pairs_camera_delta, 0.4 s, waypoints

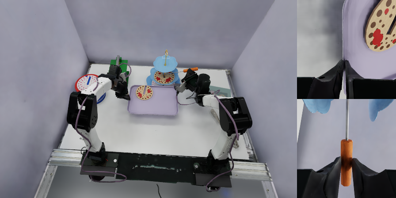R 259 -175 998, -39 -65 66, -33 -57 -75, 20. L -128 -8 992, 40 22 89, 91 -19 -36, 4. Camera 921, 1 -56 -83

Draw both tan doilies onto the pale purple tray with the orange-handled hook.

R: position x=-2 y=+3 z=-6 rotation rx=+1.1 ry=-5.4 rz=-7.8 grip=-20 | L: position x=+0 y=+0 z=+0 rotation rx=-0.1 ry=+0.3 rz=-0.1 grip=-4
